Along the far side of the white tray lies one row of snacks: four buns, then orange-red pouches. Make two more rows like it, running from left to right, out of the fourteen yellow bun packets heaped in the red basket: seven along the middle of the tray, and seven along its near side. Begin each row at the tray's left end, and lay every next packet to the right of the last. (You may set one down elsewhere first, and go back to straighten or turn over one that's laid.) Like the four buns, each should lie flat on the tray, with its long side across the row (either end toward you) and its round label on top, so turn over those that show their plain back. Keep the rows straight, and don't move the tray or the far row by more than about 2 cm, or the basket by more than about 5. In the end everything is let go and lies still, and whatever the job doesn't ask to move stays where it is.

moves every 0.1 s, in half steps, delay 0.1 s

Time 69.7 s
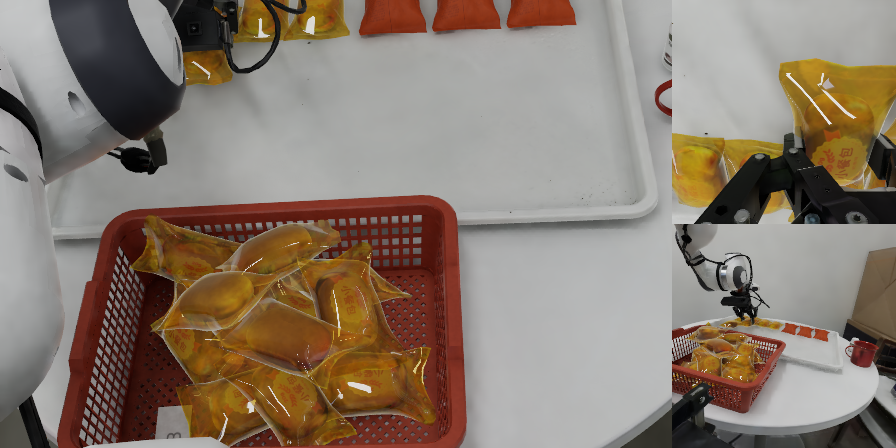C550 R436708492511594531401509507051e437603362

R511514496498504506510
R510510498498504506500
R510508498498504506500
R511504499
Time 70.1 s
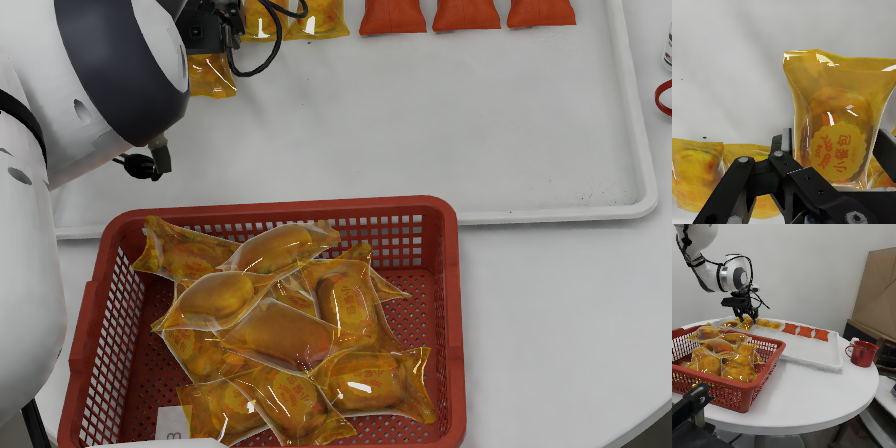C550 R437709492510595531401508508065e438605362

R508504499
R504502498
hold
hold
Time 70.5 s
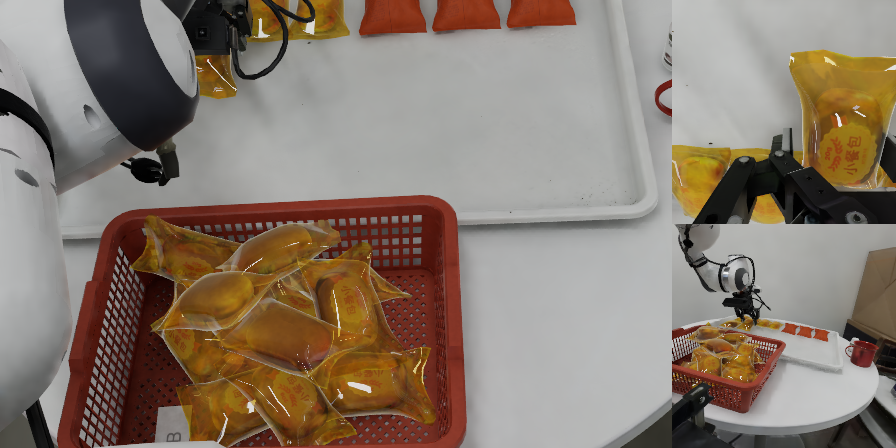C550 R438709492509595530401506510064e439606362

hold
R497488487
R498478477
R500450469498498499500
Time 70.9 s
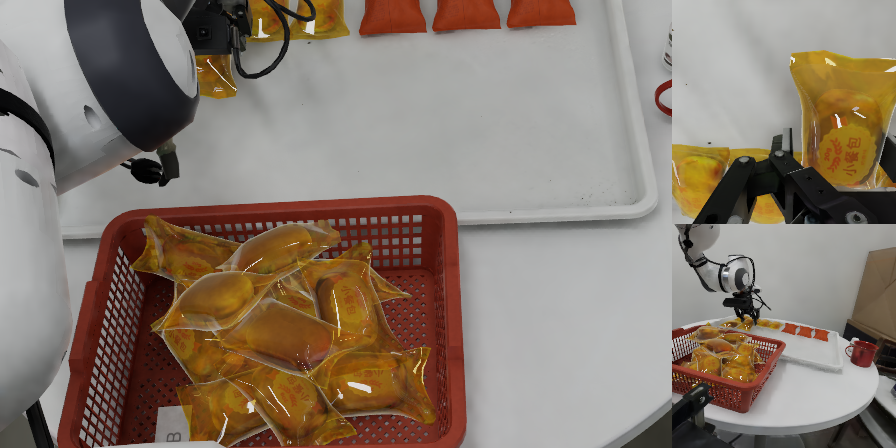C550 R438710492509595530401507508064e439605362

R500420459497494500500
R504390436493486502508
R508370413491480505508
R510360381488470508506
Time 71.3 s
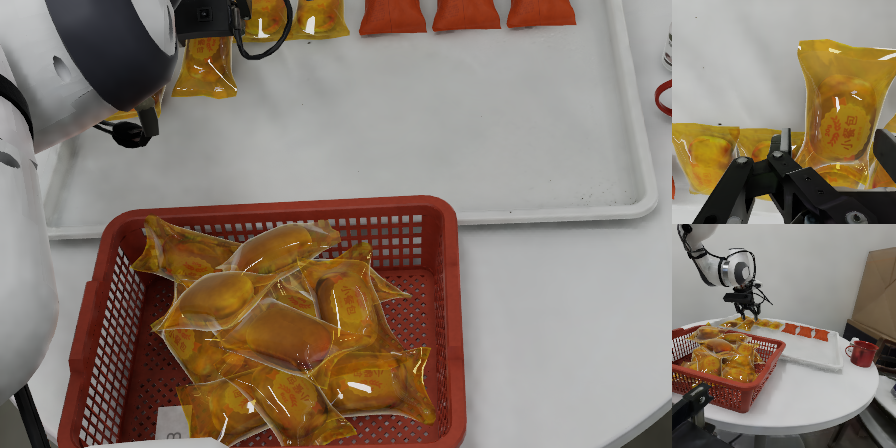C550 R439701491508595531400507504069e438594362

R510356357485464511500
R511366330484458513500
R512376310484454516500
R514396293487450515500e585290391
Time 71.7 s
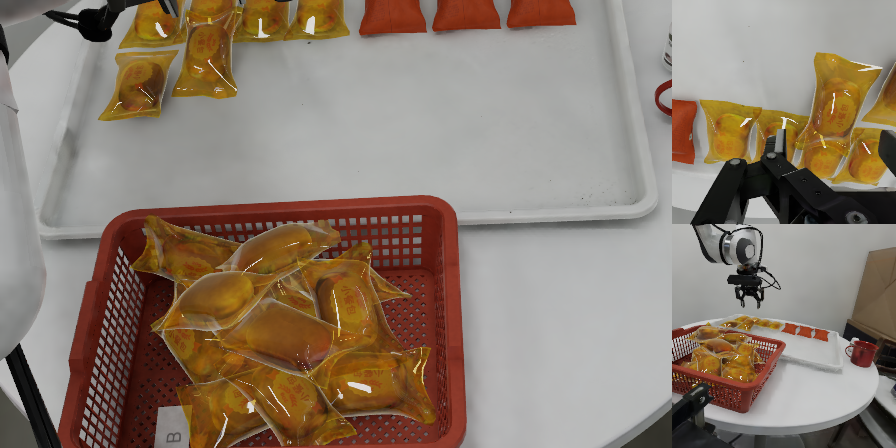C550 R443683480500597526401503487073e443569358

R514412283490448515500
R516434277493448515500
R521450275497450513500
R522464276500452513500
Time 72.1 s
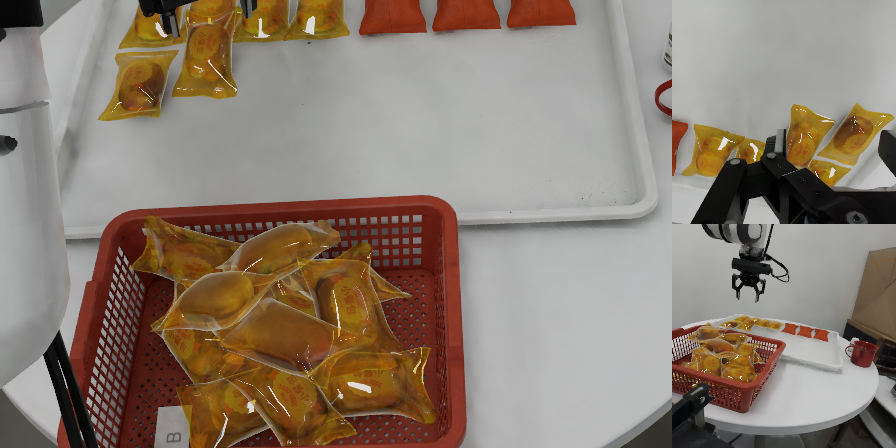C550 R448672457485597518407492464073e455547347

R524474281503452513500
R525480282504452511500
R529482287505454509500
R532482290506454508500
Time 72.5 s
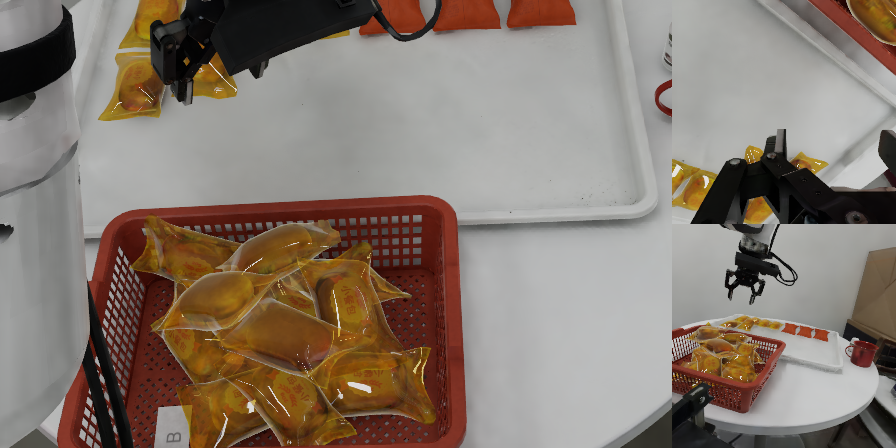C550 R452670431471595512420483443073e464534333

R532482290508456509500
R531484291508456509500
R529486293508456509500
R516504324506464505500
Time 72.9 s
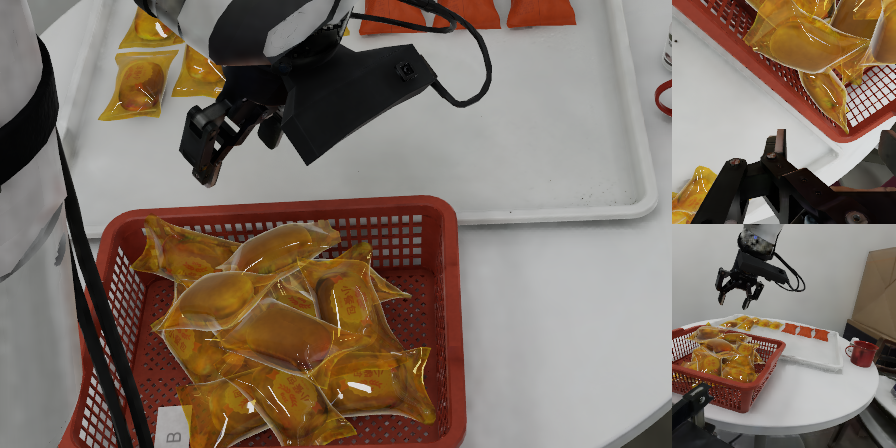C550 R457670406460591508436479426073e468527322

R501522355505472504500
R491520401501482498500
R487512434500488497500
R493500458499494494500
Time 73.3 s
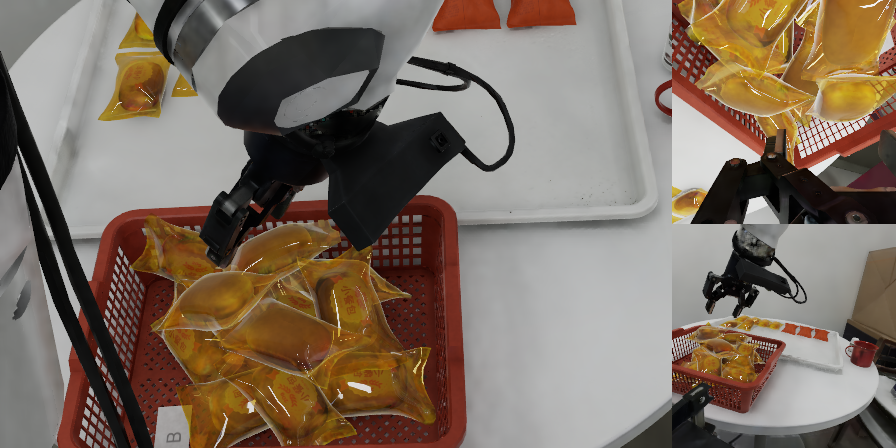C550 R458673389455589505447478418073e468524316

R497496469501496493500
R500494472501498493500
R503494471501498493500
R503494474501500493500
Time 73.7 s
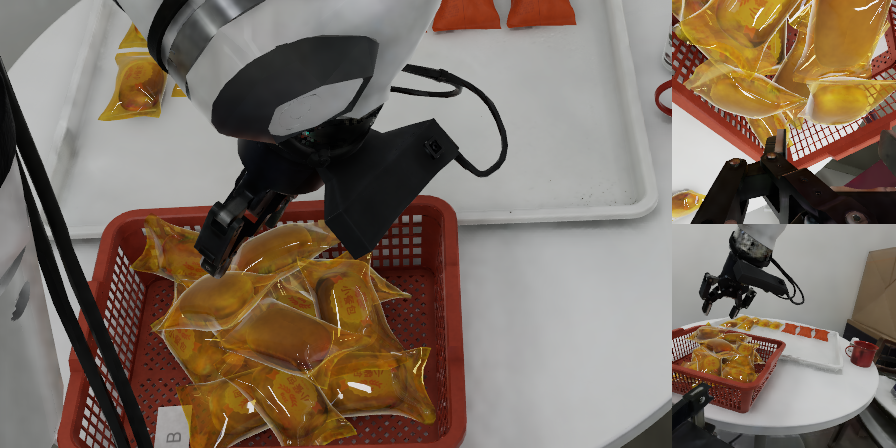C550 R457673387455589504449478417073e467523315

R505496481501500493500
R505496488
R503498497
hold
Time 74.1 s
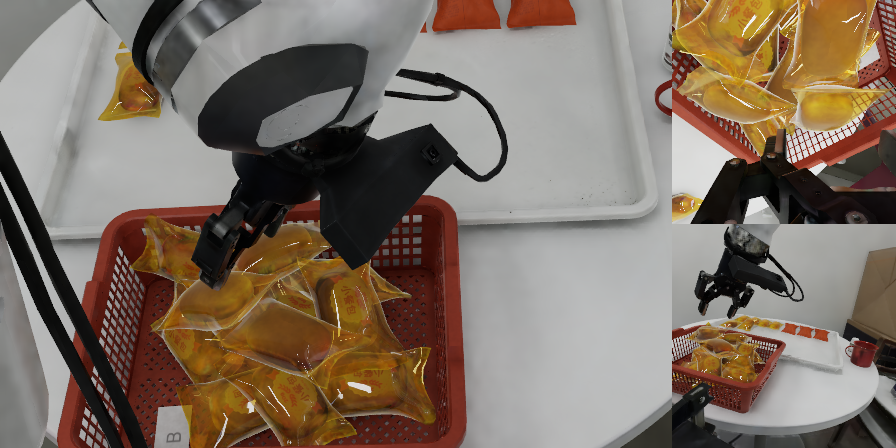C550 R458673384458590504448480417073e465522313

R502502504
R499504504
R499504504
R499504504
R499504504
R499504504
R499504504
R499504504
R499504504
R499504504
R501502506
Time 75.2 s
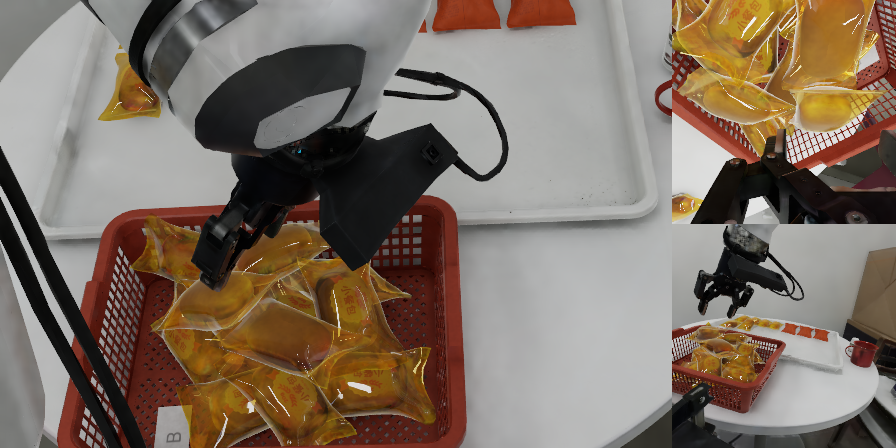C550 R458673384458591504448480417073e465522312

R501502506
hold
hold
hold
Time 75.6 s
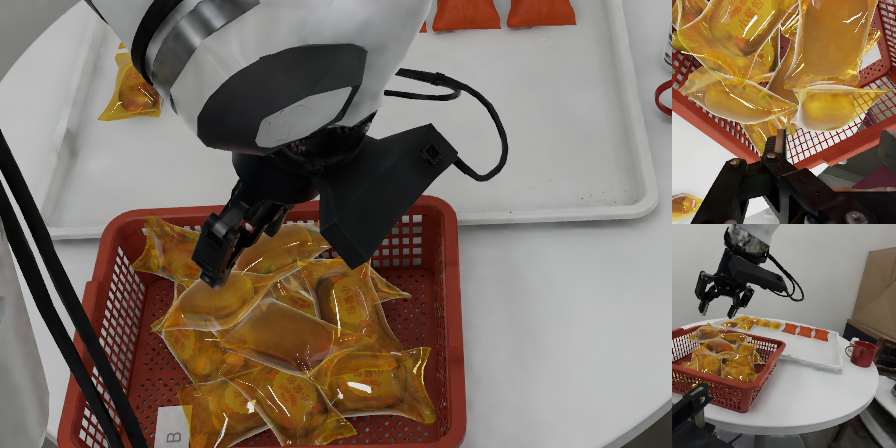C550 R458673385458590504448480417073e466522313

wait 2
R490522499497500495500
R479546501492502491500
R466568500491502490500
R459582500492500491500
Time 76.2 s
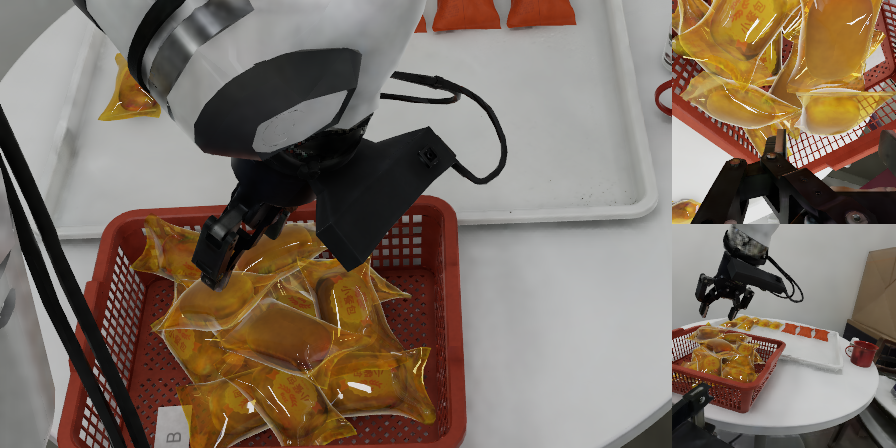C550 R457675385460592504446480418073e466523315

R460582501494498495500
R466576503
R478558505
R485540506
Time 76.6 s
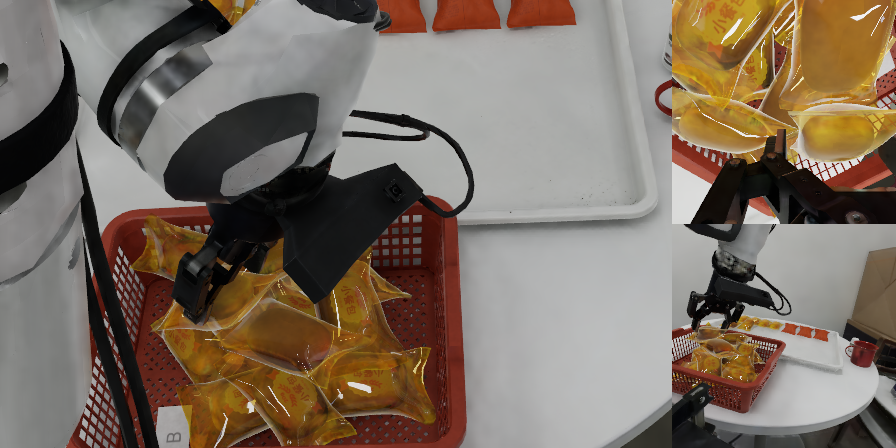C550 R452686384463593501445479419073e469528324

R492520504500498500460
R493506502500498500460
R496498499501498498460
R497496497501498498460
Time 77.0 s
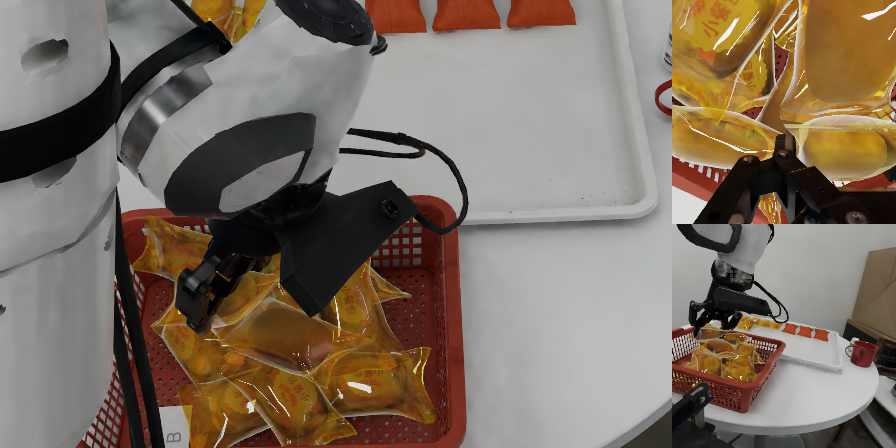C550 R450690385462593500445478419056e471532328

R497494497501498498460
R497494495501498498460
R497492495501498498460
R498492493501498498460
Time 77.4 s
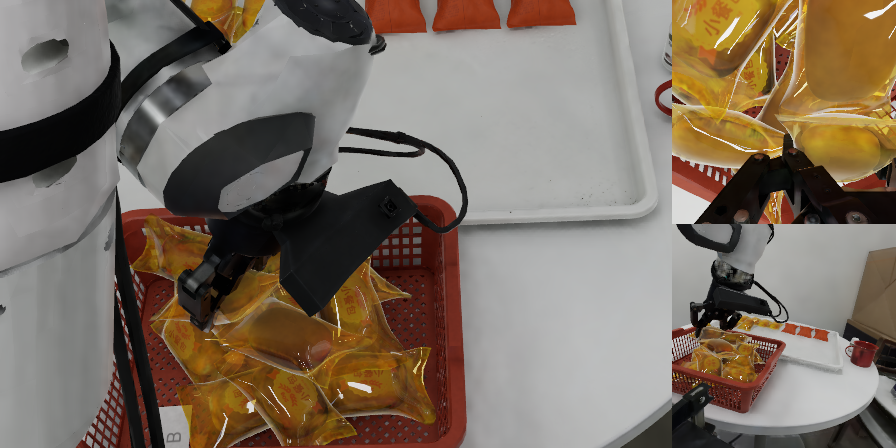C550 R450690385462593501445478419049e471532328

R499490492
R499490492
R499488489
R499488489
R500474484
R501462480
R503442484
R506426484
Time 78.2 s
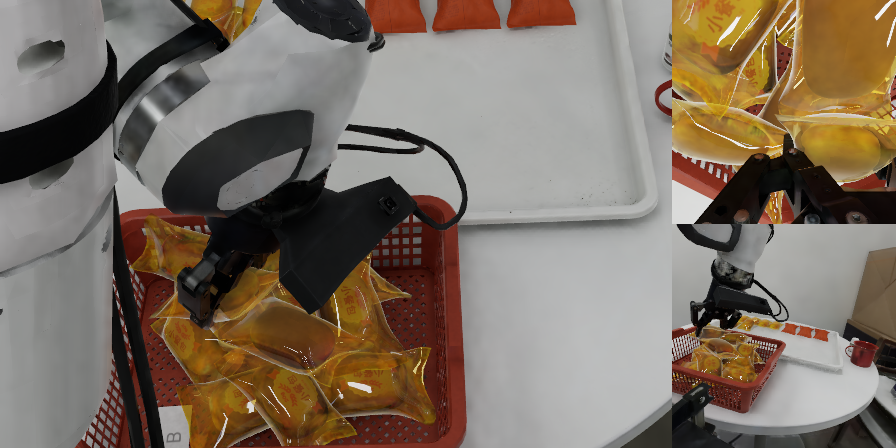C550 R451689385463593501445479419049e471531327

R504412485
R507404485
R507424480
R507448472
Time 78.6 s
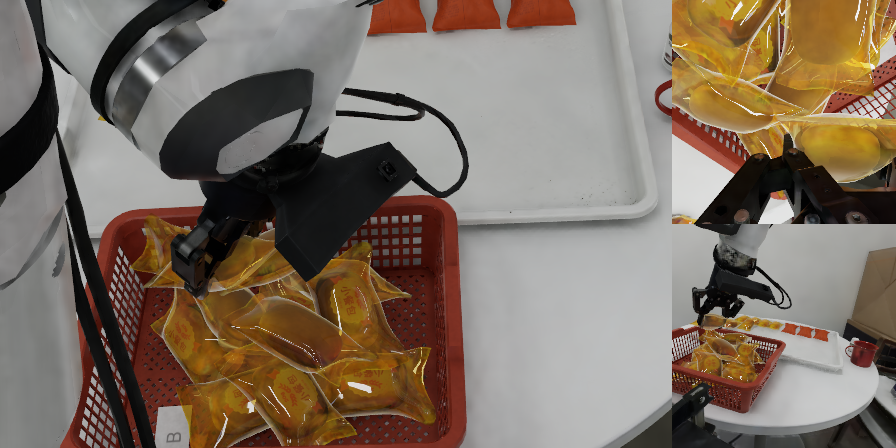C550 R451680388462593503445480419049e467526321

R506470468
R504484467496496499490
R502488470494496501490
R502488473
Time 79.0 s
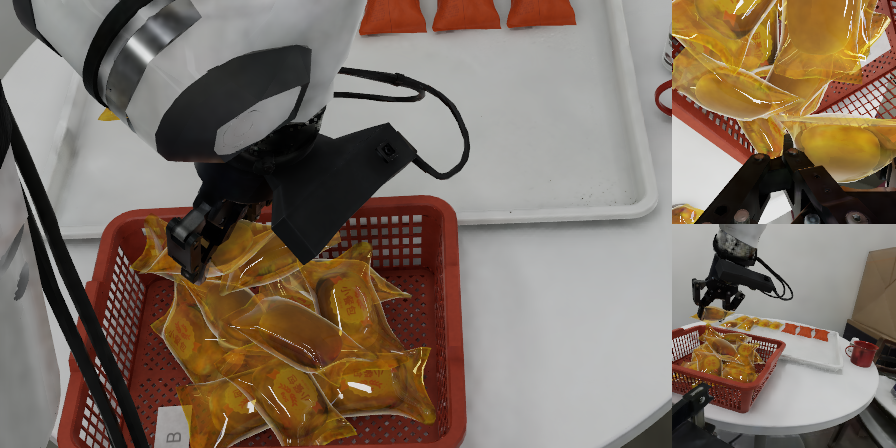C550 R451676387463593503445480419049e465524317

R504488480
R503488487
R501492493
R500496497
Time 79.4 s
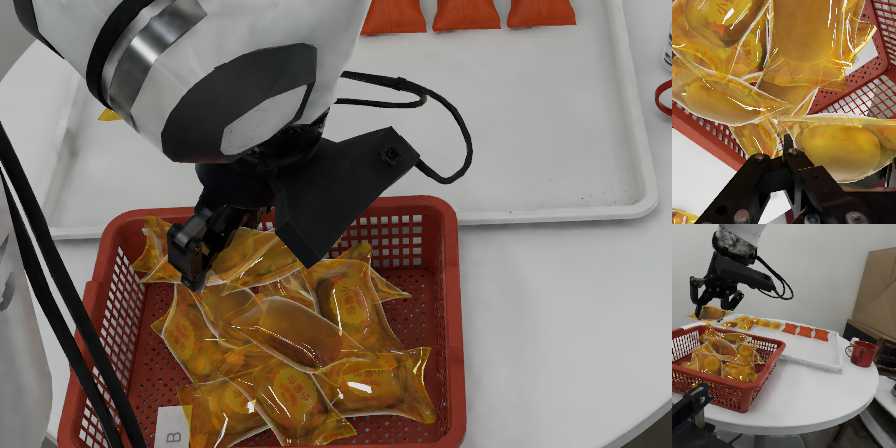C550 R452675384462593500446478419049e464523315

hold
hold
R497504503
R497504503
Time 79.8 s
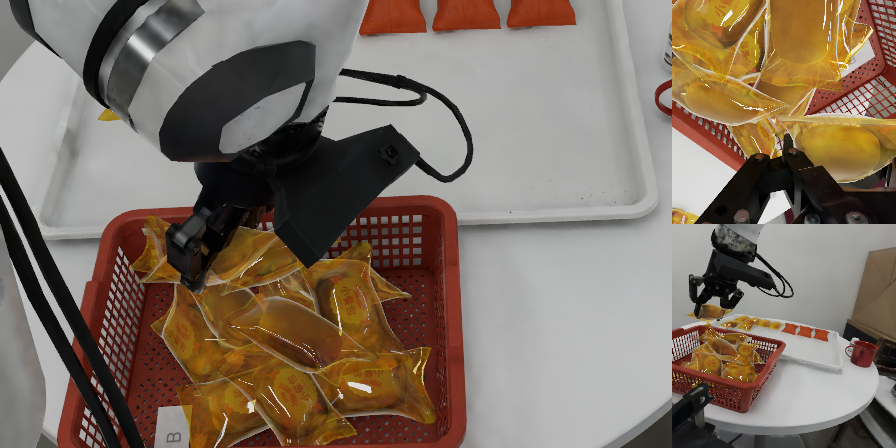C550 R452675384463593500446478419049e463522314

R497504503
R497504503
R497504503
R497504503
R497504503
R497504503
R497504503
R499502504
R499502504
R501500506
R501500506
R501500506
R501500506
hold
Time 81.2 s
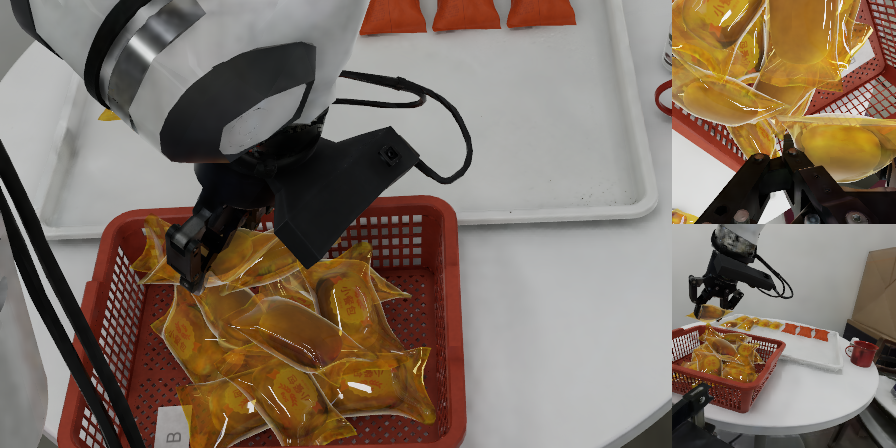C550 R452675384462593500446478419049e464522315

hold
hold
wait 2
R517488520499496486490
R534478541497494472490
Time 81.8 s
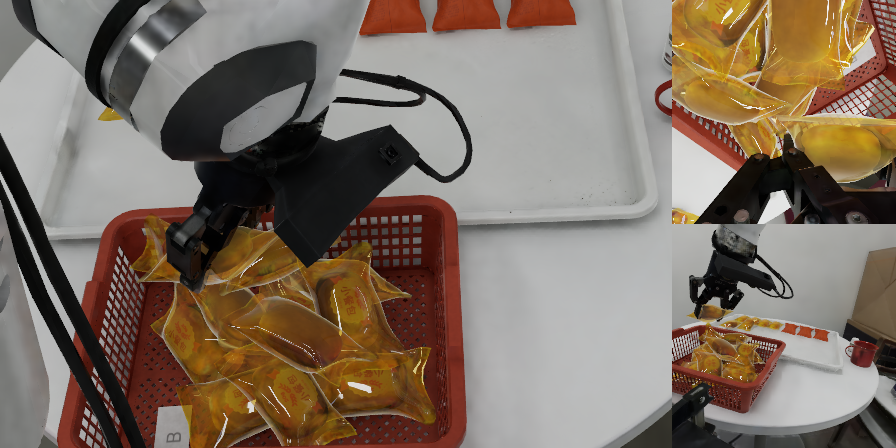C550 R452675384463593500446478418049e464522315

R552478569493490455490
R547482568493492458490
R556490583491490448490
R546498564491494461490
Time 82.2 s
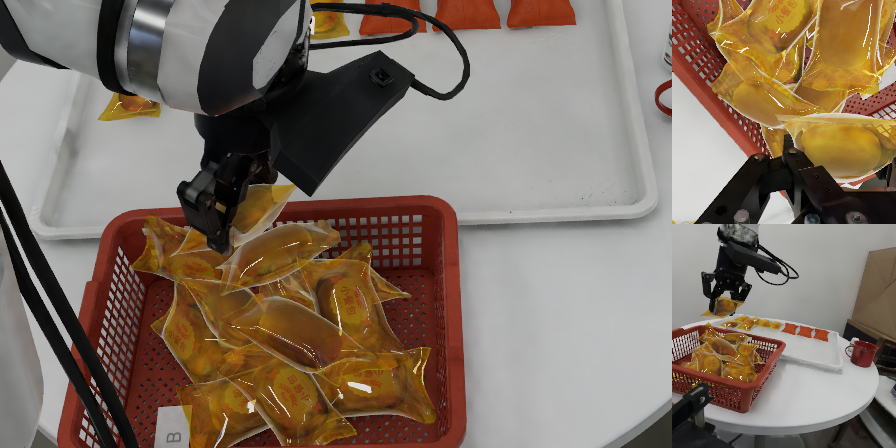C550 R459672393483598496448487416049e462523316

R564504582485490449490
R580506601478488435490
R597508625474484421490
R600512643472484415490
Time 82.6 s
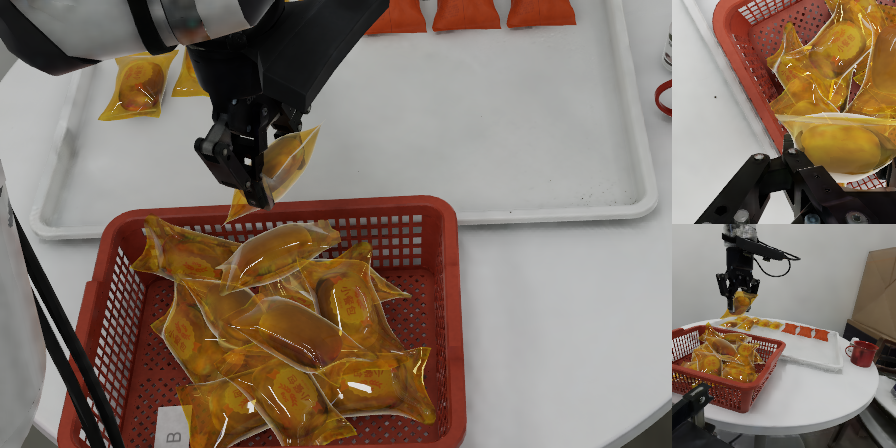C550 R468671404512599489452496412049e460527324

R599526647469484412490
R600542646466484412490
R597570640465486411490
R593592635463488410490
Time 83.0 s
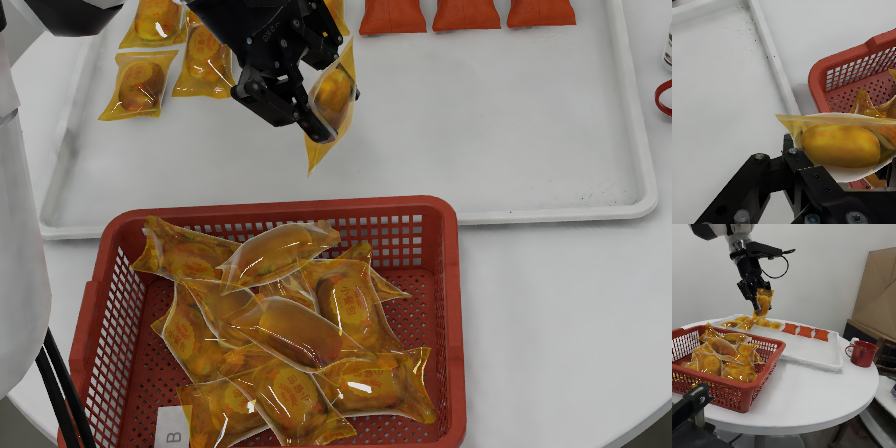C550 R482671422554582480461503408049e452543342

R582614620464490415490
R568622609469492425490
R543590598481494448490
R520562605496494471490
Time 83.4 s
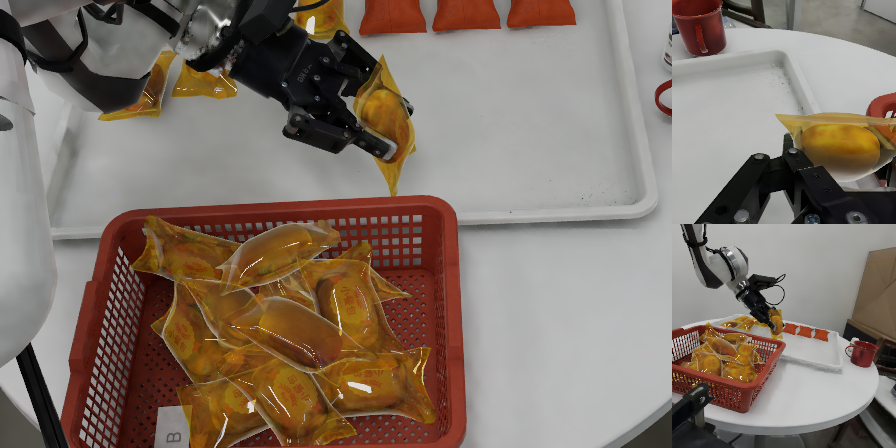C550 R495690429583547469467496406049e442575360

R499532601506496489490
R496516564
R502524525
R507530504493504502490
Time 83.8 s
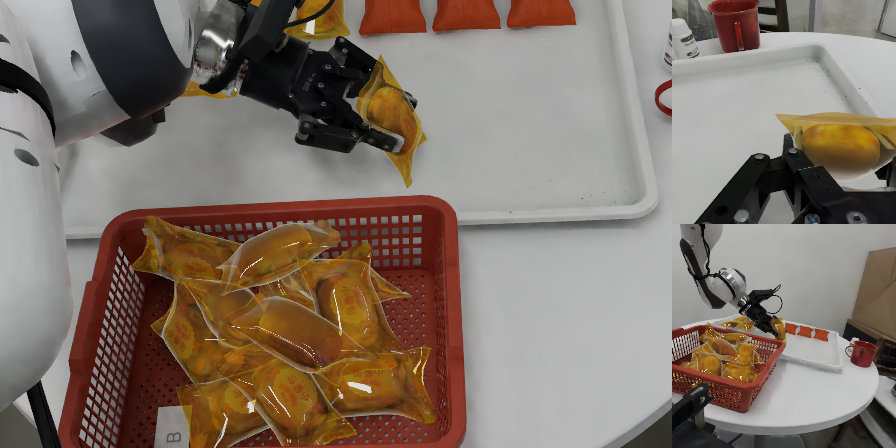C550 R495697442588540474471503404049e440598363

R508530494492506504490
R508522491492506504539
R505512491492506504539
R495504493491506505539
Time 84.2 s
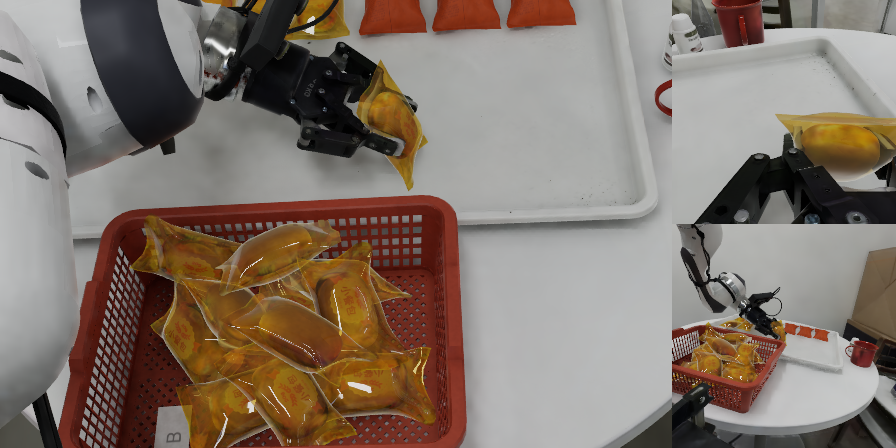C550 R495700443589539475471504404053e440603363

R485498493491506505532
R474494494492506506523
R462494492492506506514
R464498491491506508505
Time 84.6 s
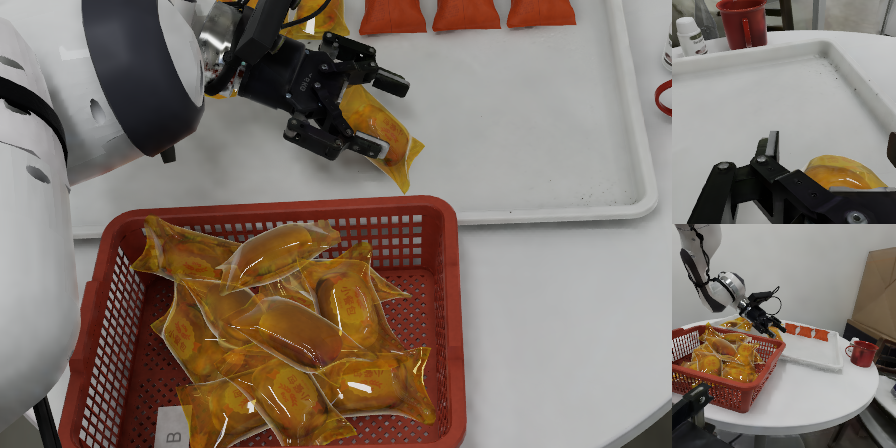C550 R494698445589538475471505404085e439605363

R469502487489506507500
R477492486497506526485
R483484486503506547485
R487482484512506573487
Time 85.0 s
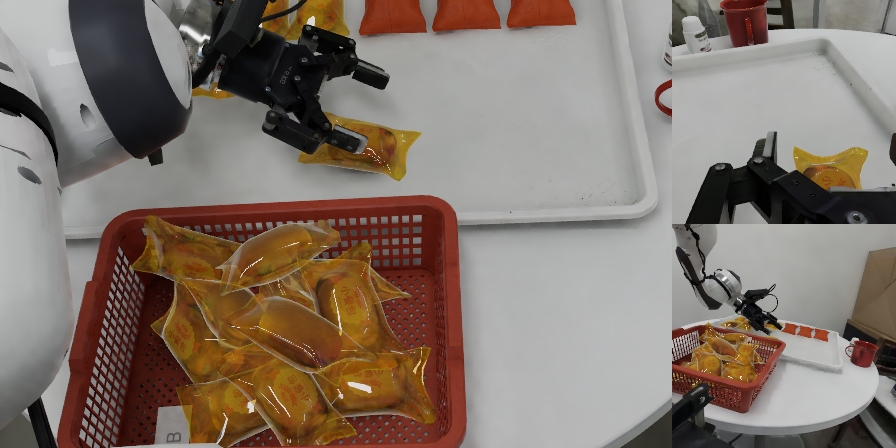C550 R489697447588541476472505404081e439603362

R491476477518506591500
R491474464521506600500
R486476452521504603500e647286451
R478480442521502603500e653320438
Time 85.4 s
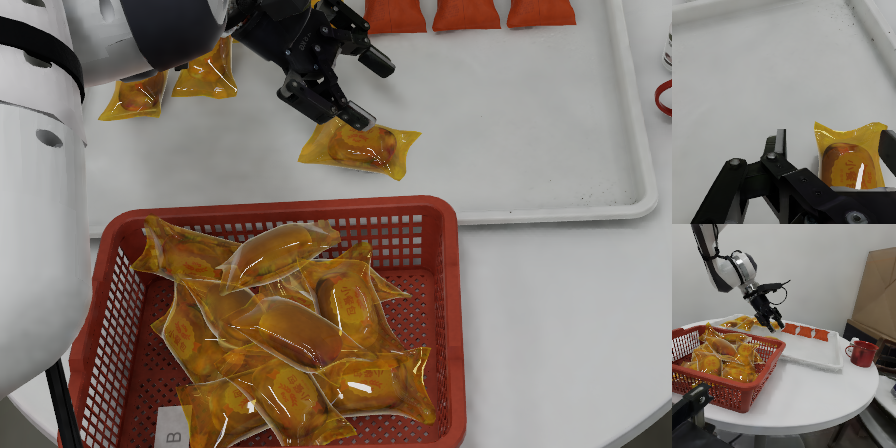C550 R490697452566573483469506405073e450583362

R472486443524500603500
R470488449525498601500
R469486456526498600500
R470486464527496595500
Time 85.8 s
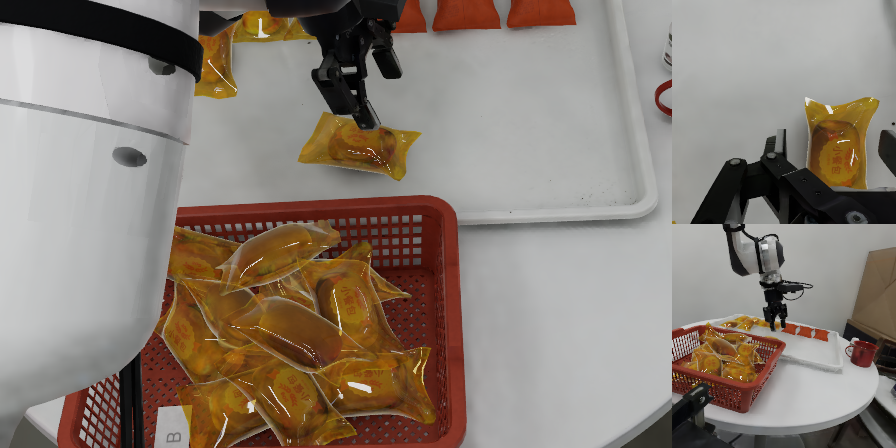C550 R489696449523597494465502406073e472566355

R471484473528496591500
R475484480523496563500
R477488486515496538500
R474494494510496519500
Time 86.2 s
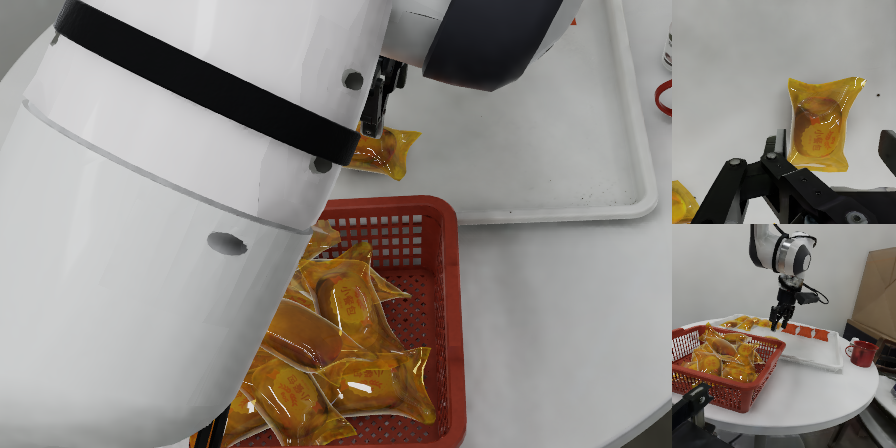C550 R489695446484599505464499407073e492564346

R464496499505496512500
R469496500504496508500
R480494499503496505500
R493496496
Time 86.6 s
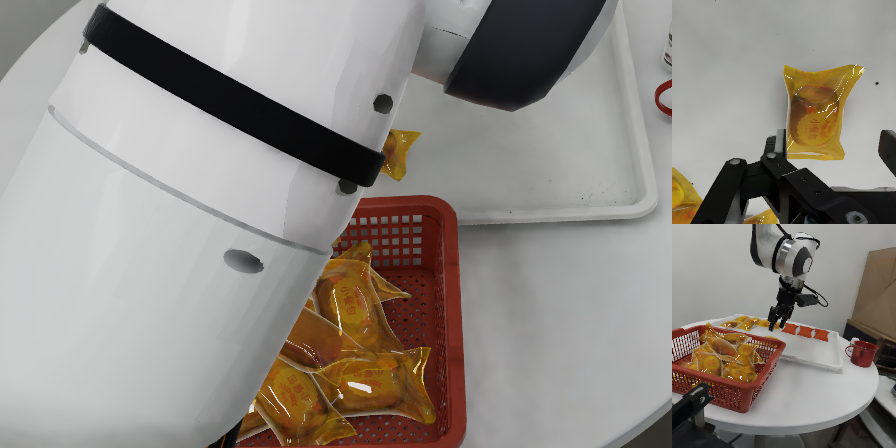C550 R485695446479597507465499406073e494565344

R499496494
R502496494
R505496494
R507494495
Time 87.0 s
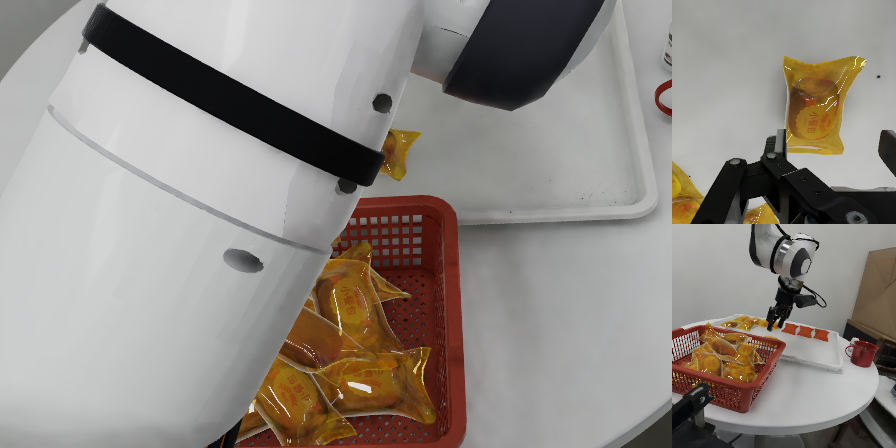C550 R484695446477597508466500406073e494565344

R507494495
R507494495
R504496495
R501498496
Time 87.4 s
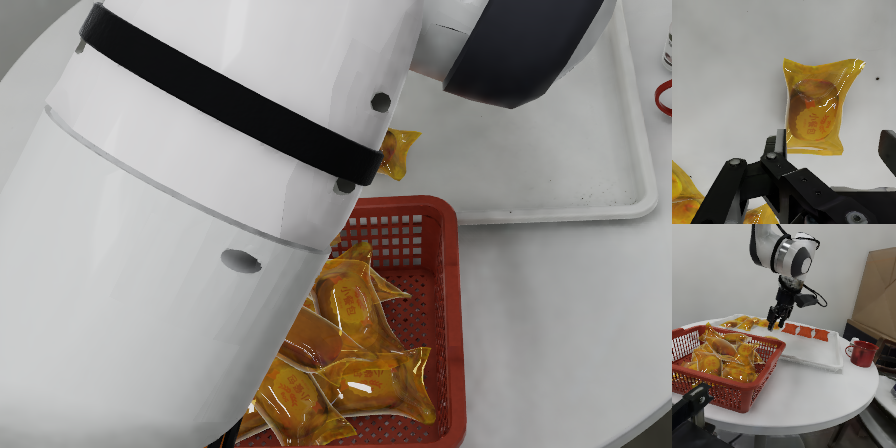C550 R485695446477597508466500406073e494564344

hold
hold
hold
hold
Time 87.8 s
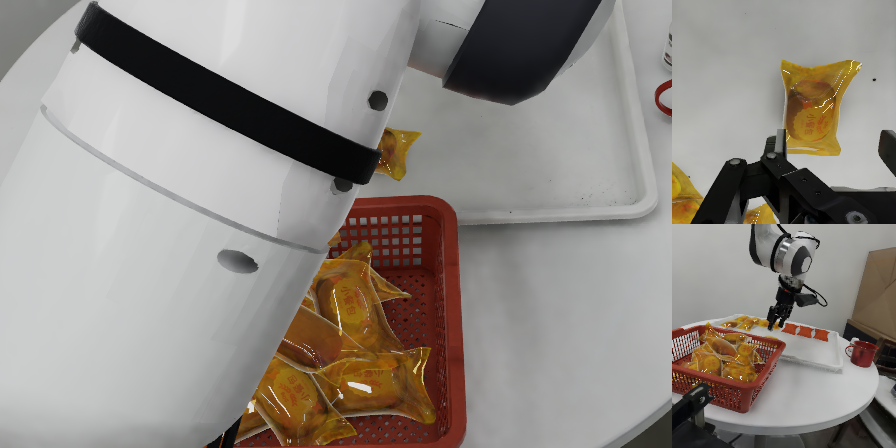C550 R485694445478597508466500406073e494564344

hold
R497524516500504503500
R494548529500506503500
R487572534500506503500
R482592540
R477598540
R478596539
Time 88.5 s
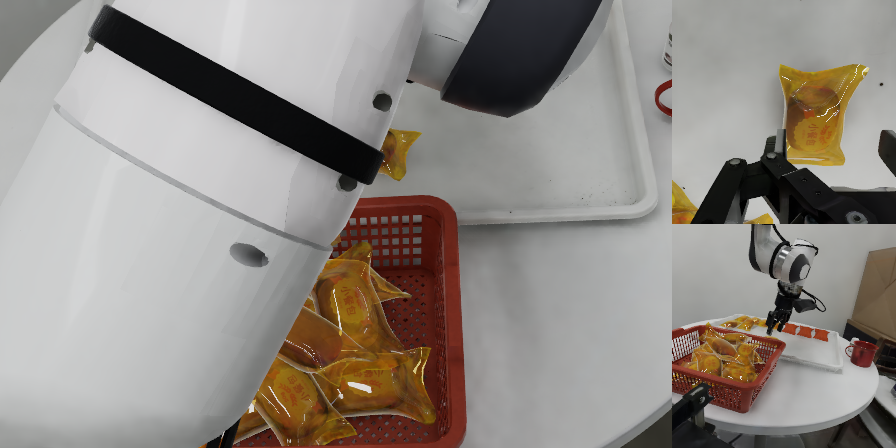C550 R483701446477597507465499406073e494568346

R486576535
R493556533
R500536528503504500460
R502522525503504500460
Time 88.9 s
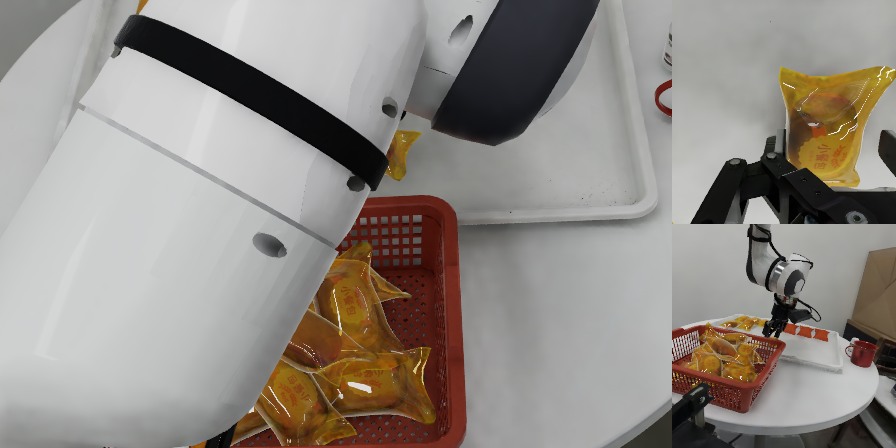C550 R481710447476597508465499406071e493575349

R503516521501502498460
R502514517501502498460
R501514514501502498460
R500514513501502498460
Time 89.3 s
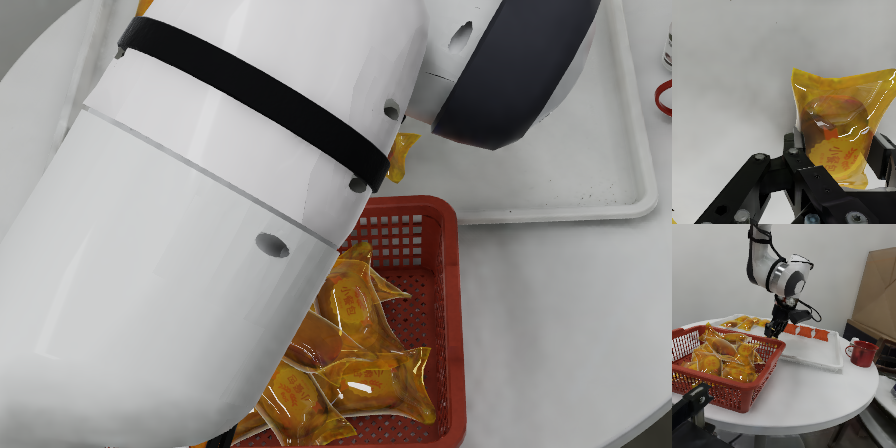C550 R481710448476597508465499406049e493576350

R498512512501502498460
R499512510501502498460
R499510510
R498508509
R499508507
R499506507
R499496502
R498486499
R503454503
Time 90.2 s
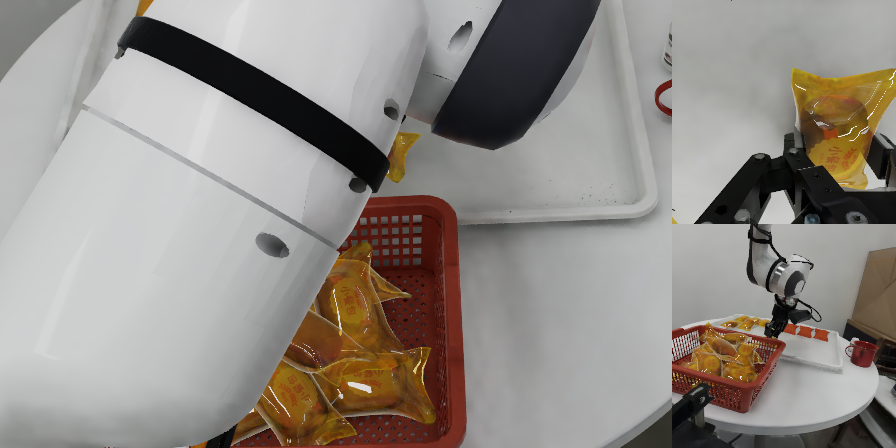C550 R481710448476597509465500407048e493575350

R505424507
R503432505
R500452497
R495478488493502502490
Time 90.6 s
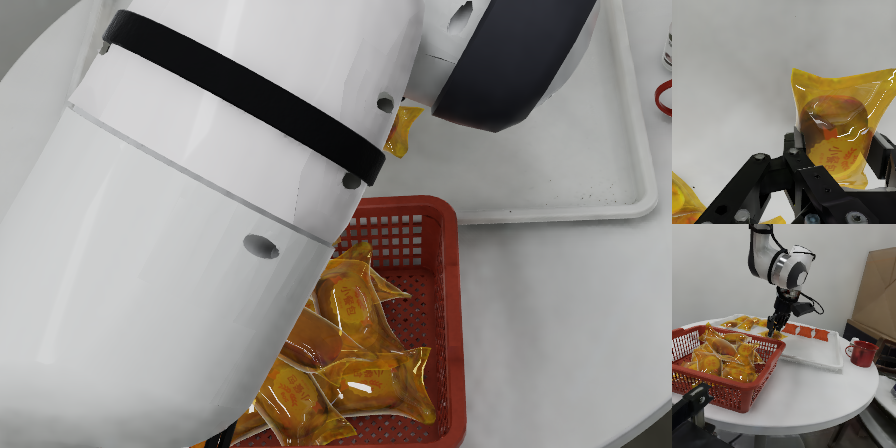C550 R483702451477597511465503406048e493571348

R490496487493504502490
R492502491495504503490
R495502496
hold
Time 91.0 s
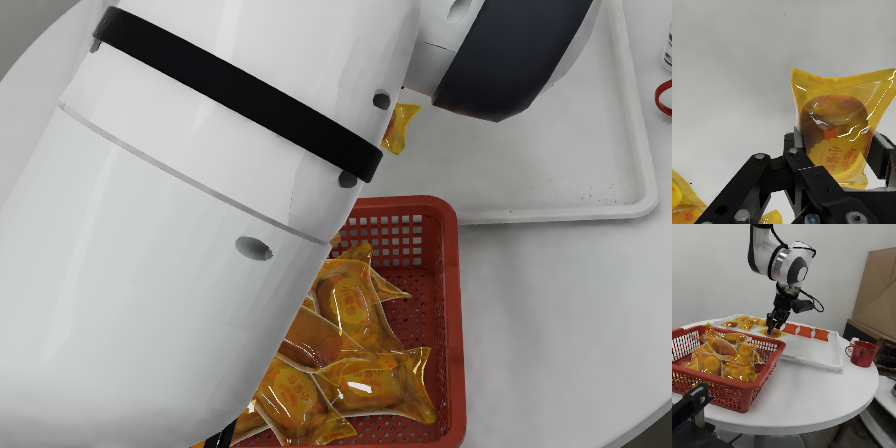C550 R482700449476597509464500407048e493569347

R502500504
R502500504
R502500504
R502502504
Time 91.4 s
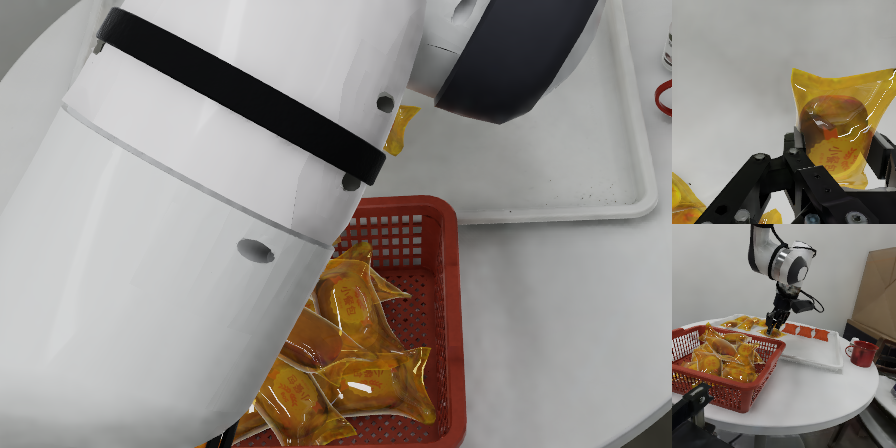C550 R482700449476597509463499407048e493569347

R502502504
R502502504
R502502504
R502502504
R502502504
R502502504
R502502504
R502502504
R500502503
hold
R499504502
R499504502
R499504502
hold
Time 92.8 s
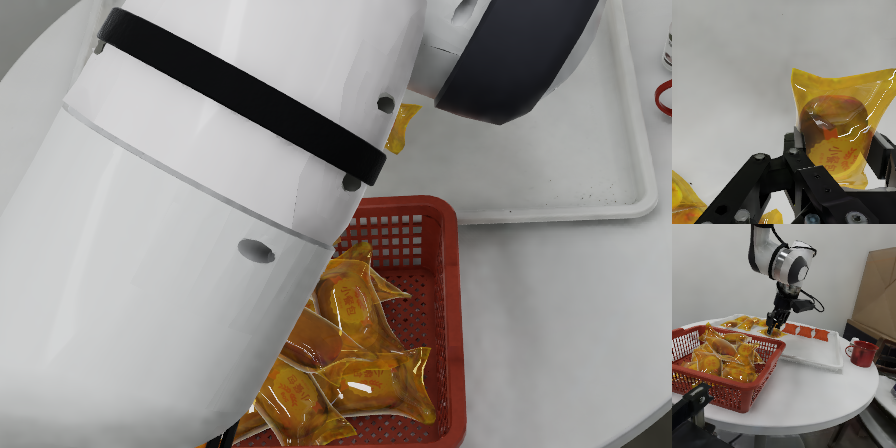C550 R482700449476597509463499407048e493569347

hold
hold
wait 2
R488486514498516499490
R478472526495532496490
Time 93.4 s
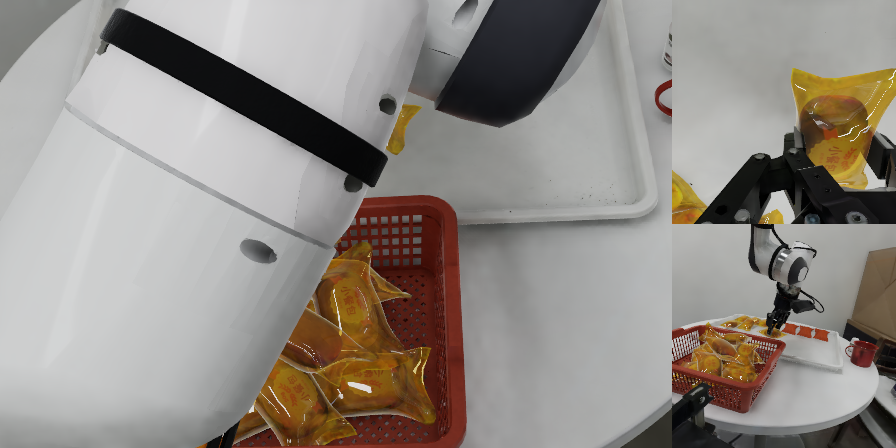C550 R482700449476597509463499407048e493570348

R459472546494554495490
R449476559494570492490
R442480566494582492490
R441484571496588492490
